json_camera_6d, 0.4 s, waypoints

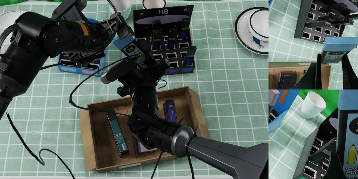R 17 -76 757, -3 -68 73, 76 -49 -42, 44. L -46 -107 669, 47 -7 88, 76 -48 -44, 81. Camera 851, -1 -39 -92
{"right": {"position": [0.017, -0.076, 0.757], "rotation": [-0.644, -0.544, -0.538, 0.764, -0.487, -0.423], "gripper": 0.044}, "left": {"position": [-0.046, -0.107, 0.669], "rotation": [-0.452, -0.877, 0.165, 0.761, -0.476, -0.441], "gripper": 0.081}}

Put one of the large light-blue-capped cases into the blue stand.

{"right": {"position": [0.017, -0.077, 0.755], "rotation": [-0.643, -0.542, -0.542, 0.766, -0.479, -0.429], "gripper": 0.000}, "left": {"position": [-0.046, -0.107, 0.668], "rotation": [-0.452, -0.877, 0.164, 0.761, -0.475, -0.442], "gripper": 0.081}}
